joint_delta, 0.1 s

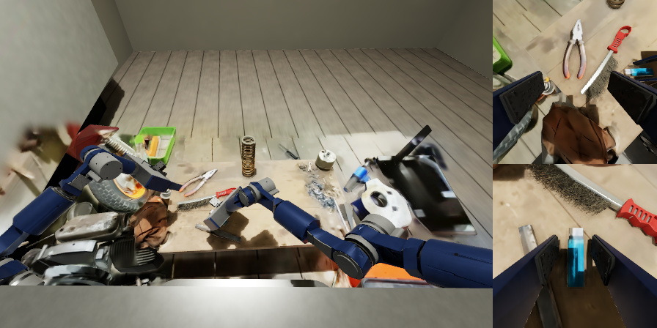R joints -54 115 59 -29 10 43 -20, 529 118 26, 31 39 -87, 80 -60 1, 42. L joints -111 -69 124 -97 -31 72 3, 608 287 132, 39 -32 -86, -63 -78 0, 83. Torso joints 113. Base. Camera 118 -2 781, 67 0 -75, 0 -100 0

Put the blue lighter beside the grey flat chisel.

R485476463397513572525513 L500500500500500500500499 B500500500
